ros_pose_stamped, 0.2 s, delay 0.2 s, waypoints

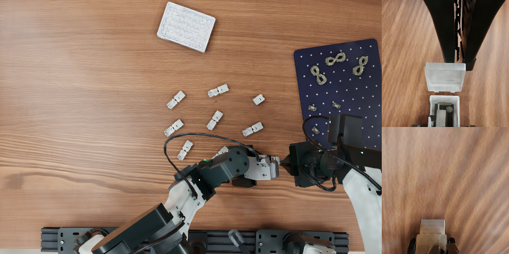R 209 -213 39, -9 43 -90, -99 -15 3, 5. L 210 -166 14, 10 -82 -56, -99 -12 1, 15. Camera 294 17 894, 0 1 -100, 2 -100 -1
right_pose: {position: {x: 0.2095, y: -0.2128, z: 0.0386}, orientation: {x: -0.736, y: 0.638, z: 0.179, w: 0.136}}
right_gripper: {position: 0.0049}
left_pose: {position: {x: 0.2095, y: -0.1663, z: 0.0142}, orientation: {x: 0.664, y: -0.583, z: 0.349, w: 0.312}}
left_gripper: {position: 0.0146}

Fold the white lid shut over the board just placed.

right_pose: {position: {x: 0.2142, y: -0.1908, z: 0.0462}, orientation: {x: -0.740, y: 0.636, z: 0.161, w: 0.150}}
right_gripper: {position: 0.0040}
left_pose: {position: {x: 0.2095, y: -0.1664, z: 0.0143}, orientation: {x: 0.667, y: -0.583, z: 0.346, w: 0.309}}
left_gripper: {position: 0.0060}
